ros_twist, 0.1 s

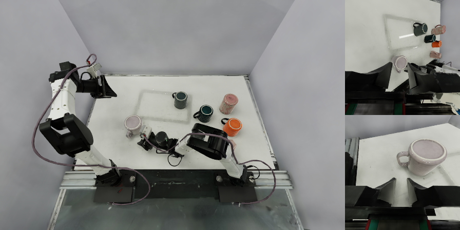R 208 199 41, 33 92 -22, 94 -34 -1, 32. L 381 332 242, 50 -58 -65, -25 -81 53, 46. Camera -112 12 858, 51 0 -86, 0 -100 0

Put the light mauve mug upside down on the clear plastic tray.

right_twist: {linear: {x: 0.002, y: 0.029, z: -0.014}, angular: {x: 0.14, y: -0.03, z: 0.05}}
right_gripper: {position: 0.031}
left_twist: {linear: {x: 0.000, y: 0.000, z: 0.000}, angular: {x: 0.00, y: 0.00, z: 0.00}}
left_gripper: {position: 0.047}
